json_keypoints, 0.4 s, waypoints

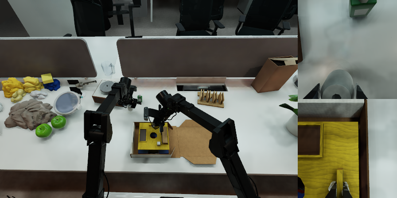R 394 72 76, -1 47 -88, 100 1 -1, 6. L 534 220 70, 33 -8 -94, -25 -97 -1, 36. Camera -66 76 819, 66 3 -75, 2 -100 -2
{"right": {"points": [395.5, 14.9, 181.3, 380.9, 71.6, 75.8, 406.8, 71.9, 75.5]}, "left": {"points": [494.2, 230.0, 182.3, 527.1, 193.1, 69.4, 541.3, 247.2, 69.7]}}

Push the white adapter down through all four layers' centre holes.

{"right": {"points": [394.4, 15.1, 174.0, 383.1, 72.0, 68.4, 403.1, 72.1, 68.3]}, "left": {"points": [495.3, 229.8, 183.0, 531.7, 210.4, 69.9, 536.7, 229.7, 70.0]}}
